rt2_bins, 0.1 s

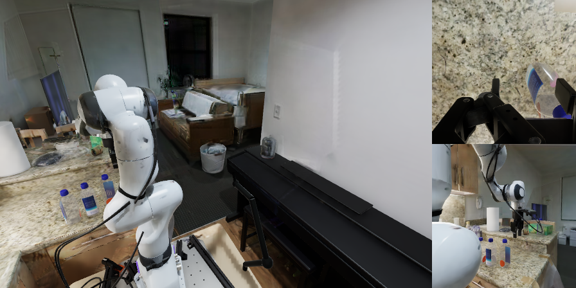R 536 81 200, 0 2 -100, -100 -3 0, 66. Camera -576 45 757, 80 -43 -41, -47 -88 0

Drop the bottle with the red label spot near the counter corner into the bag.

0 120 136 135 128 127 128 64
